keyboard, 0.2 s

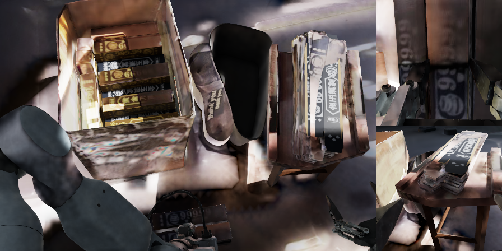R 340 833 215, -29 26 92, 95 2 30, 101. L 16 1078 150, 21 91 35, 13 33 -94, 45. Camera 1215, 0 92 40, 100 0 0

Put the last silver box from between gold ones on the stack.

L> d1 f1 x4
